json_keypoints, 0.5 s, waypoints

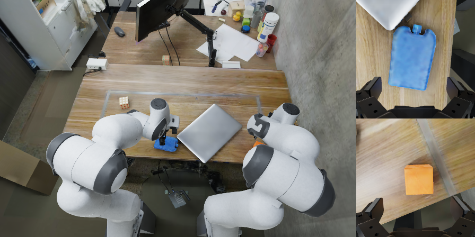R 374 -468 143, 0 -1 -100, -40 -91 0, 85. L 388 75 123, 1 -1 -100, -100 1 -1, 85. Camera -118 -31 1207, 50 3 -87, 5 -100 0
{"right": {"points": [373.7, -467.6, 263.3, 395.3, -420.3, 143.1, 352.9, -516.2, 143.4]}, "left": {"points": [387.3, 76.1, 243.1, 335.4, 75.6, 122.9, 440.4, 74.9, 123.4]}}

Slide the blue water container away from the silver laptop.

{"right": {"points": [380.6, -480.6, 250.4, 398.7, -431.6, 130.3, 362.1, -529.9, 130.5]}, "left": {"points": [392.8, 63.6, 228.9, 340.5, 63.6, 108.8, 445.4, 63.3, 109.0]}}
